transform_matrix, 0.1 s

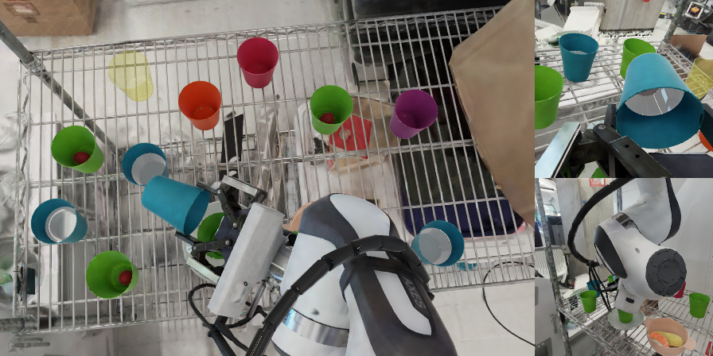R 677 95 153, 53 75 -39, 85 -47 26, 75. Camera 531 -2 855, 25 -2 -97, -8 -100 0
matrix: -0.010 0.846 0.534 0.677 0.471 -0.467 0.749 0.095 0.882 0.259 -0.393 0.153; gripper: 0.075

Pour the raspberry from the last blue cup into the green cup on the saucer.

matrix: -0.047 0.835 0.548 0.663 0.397 -0.488 0.778 0.093 0.917 0.254 -0.308 0.142; gripper: 0.035
